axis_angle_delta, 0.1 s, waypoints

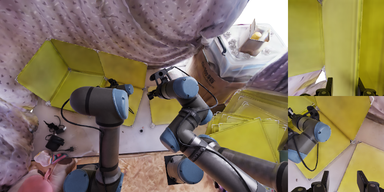R 400 -129 413, 43 21 -88, 45 -89 0, 46. L 574 278 96, 19 88 -43, -16 -40 -90, 36. Camera 64 -7 1098, 41 -8 -91, -9 -99 5

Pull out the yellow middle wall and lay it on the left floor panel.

right position: 0.0 0.0 0.0; rotation: -0.46 0.09 0.88 0.2; gripper: 4.6
left position: -0.1 -0.5 -1.3; rotation: -0.94 0.33 0.00 8.3; gripper: 4.6
